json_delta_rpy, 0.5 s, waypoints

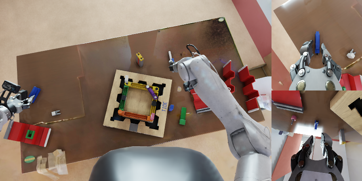R 596 -165 101, 45 9 -89, -39 92 -11, 25. L 421 554 44, 68 -24 -69, -33 -94 0, 26. Camera 190 16 1005, 28 1 -96, 4 -100 0

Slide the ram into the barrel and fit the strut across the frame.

{"right": {"position": {"x": 12.4, "y": -2.6, "z": -11.1}, "rotation": {"roll": 5.5, "pitch": 1.6, "yaw": -12.3}, "grip": 0.22}, "left": {"position": {"x": 0.2, "y": -1.0, "z": -0.4}, "rotation": {"roll": -0.2, "pitch": 0.0, "yaw": 0.0}}}
